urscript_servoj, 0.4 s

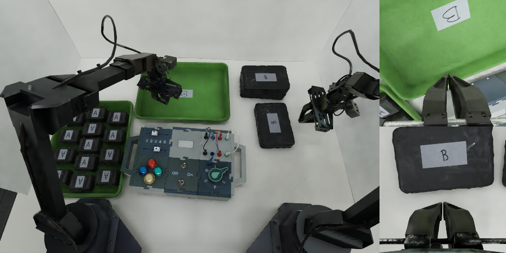R joints -20 19 25 15 48 65, 355 -372 71, 1 22 -98, 100 -7 -1, 0. L joints -21 31 1 -8 56 6, 425 109 81, -3 -12 -99, -38 -92 13, 0. Camera -3 0 746, 44 3 -90, 1 -100 -2
servoj([-0.3442, 0.3395, 0.4373, 0.2580, 0.8460, 1.1262]) # right
rq_move(255) # right
servoj([-0.3589, 0.5439, 0.0202, -0.1411, 0.9764, 0.1014]) # left
rq_move(255) # left

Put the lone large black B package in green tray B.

servoj([-0.5109, 0.6792, -0.2271, -0.2247, 1.0255, -0.7598]) # left
